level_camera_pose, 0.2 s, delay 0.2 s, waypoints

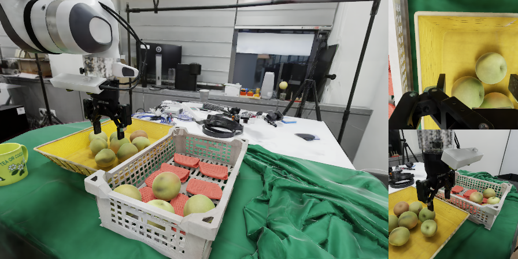R -239 219 517, -1 100 0, -94 -1 34, 81. Camera 357, 2 34 94, 100 -5 0
R440555379499600500406499534081

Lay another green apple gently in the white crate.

R434562386500600500407500538082
